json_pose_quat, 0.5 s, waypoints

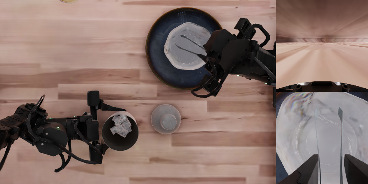R 80 -183 99, 28 48 -83, 85 -53 -2, 22. L -106 20 35, 4 -97 -25, 100 4 0, 70. Camera -3 -6 722, -2 -2 -100, 0 -100 2
{"right": {"position": [0.080, -0.183, 0.099], "rotation": [0.147, -0.839, -0.462, -0.247], "gripper": 0.022}, "left": {"position": [-0.106, 0.020, 0.035], "rotation": [0.443, 0.548, 0.569, -0.424], "gripper": 0.070}}

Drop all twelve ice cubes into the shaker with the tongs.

{"right": {"position": [0.080, -0.184, 0.086], "rotation": [0.148, -0.842, -0.458, -0.245]}, "left": {"gripper": 0.064}}
